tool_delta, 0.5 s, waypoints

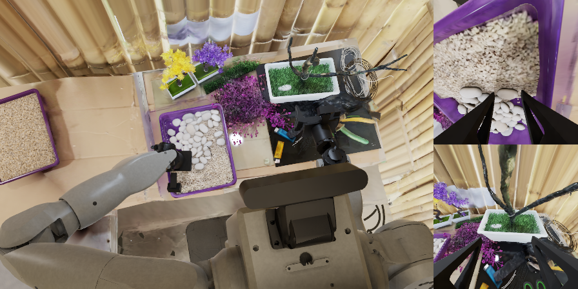R 318 1155 401, -16 34 92, 99 1 17, 89. L -100 1330 249, 18 98 7, -98 18 4, 47. Camera 1365, 2 97 23, 100 -2 0

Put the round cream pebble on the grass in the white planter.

R500500500500500500499 L500501501500500500453
